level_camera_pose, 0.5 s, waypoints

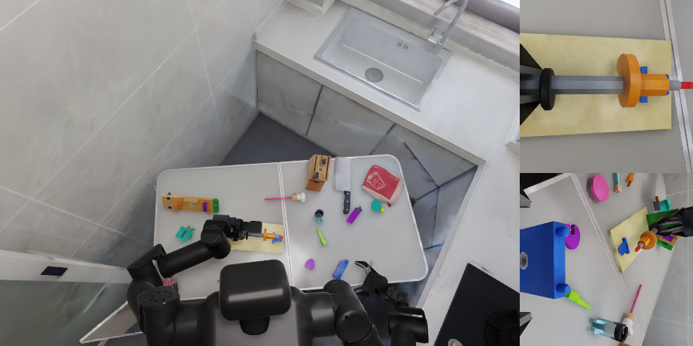R 360 1279 48, -72 51 47, 55 0 83, 92. L -83 1302 212, 24 97 -3, -9 0 -100, 18. Camera 1373, 0 93 35, 100 0 0
R590820262428551547555500583092 L479826303524597497491500400018

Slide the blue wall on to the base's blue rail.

R590832263428551547555500583092 L479826303523597497491499400003
